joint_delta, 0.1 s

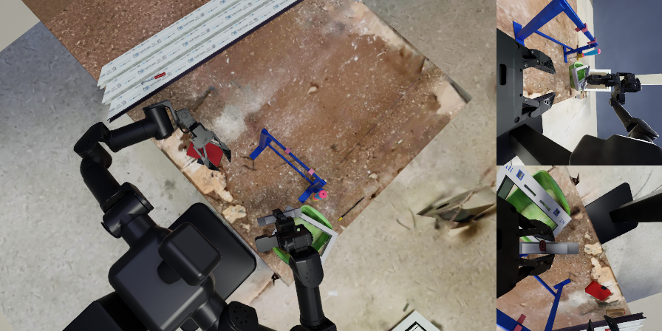R joints -36 -56 35 -131 14 -4 90, 349 -120 198, 7 34 -94, 45 83 33, 35. L joints 1 66 -1 -116 40 12 -72, 346 170 227, -5 -90 -43, -100 6 -1, 50. Camera 247 -63 1492, 13 13 -98, 72 -69 0

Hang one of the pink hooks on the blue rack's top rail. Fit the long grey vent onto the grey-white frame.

R525416460439442662510465 L525495515513505488497501
